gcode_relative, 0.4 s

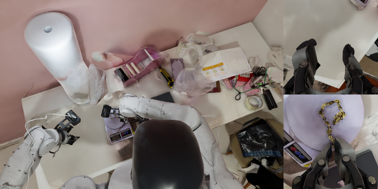R 402 144 55, 5 24 -97, 98 -17 1, 4. L 269 373 215, 28 -25 -93, -67 -74 0, 45. Camera 52 47 1295, 37 -2 -93, -2 -100 1

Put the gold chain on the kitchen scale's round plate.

T1 G91 G1 X0.0 Y0.0 Z0.0 A0.0 B0.0 C0.0 S25.6
T2 G91 G1 X0.0 Y0.0 Z0.0 A0.0 B0.0 C0.0 S46.3
